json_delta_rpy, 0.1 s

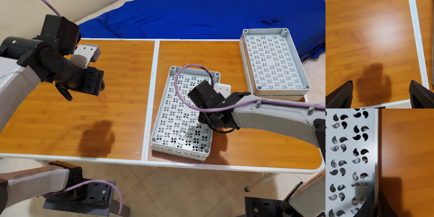R 289 -105 70, 52 -7 -85, -12 -99 2, 2. L 265 274 229, 40 -5 -92, -13 -99 0, 60. Camera -78 0 731, 49 10 -87, 11 -99 -5

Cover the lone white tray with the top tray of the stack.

{"right": {"position": {"x": 0.2, "y": 0.3, "z": -1.8}, "grip": 0.00}}
